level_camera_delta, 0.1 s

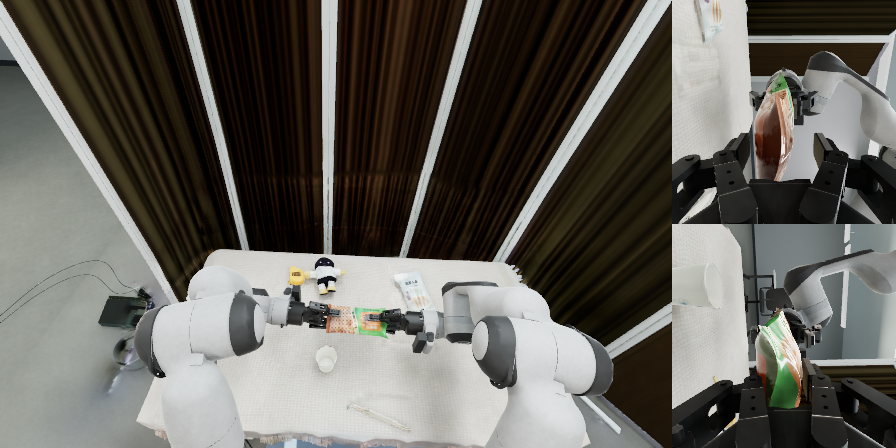R 144 962 504, -100 0 6, 0 -100 1, 28. L 26 960 509, 99 2 -11, 2 -100 0, 56. Camera 1150, 2 72 70, 100 -3 0

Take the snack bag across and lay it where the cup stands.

R500500500500500500499 L508502502499495501472
